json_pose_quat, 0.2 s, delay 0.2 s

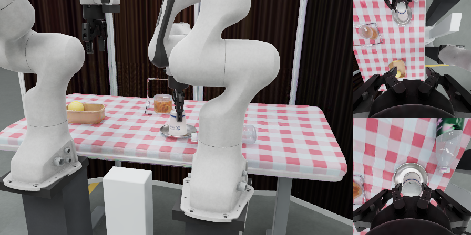R 378 -39 75, 0 -1 -100, -94 -35 0, 58. L 321 249 310, -4 0 -100, -100 -1 4, 85. Camera -840 -367 518, 91 25 -34, 27 -96 0
{"right": {"position": [0.378, -0.039, 0.075], "rotation": [0.002, 0.821, -0.571, 0.001], "gripper": 0.058}, "left": {"position": [0.321, 0.249, 0.310], "rotation": [0.014, 0.711, -0.703, -0.015], "gripper": 0.085}}

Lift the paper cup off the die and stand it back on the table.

{"right": {"position": [0.383, -0.035, 0.069], "rotation": [0.002, 0.820, -0.573, -0.004]}}
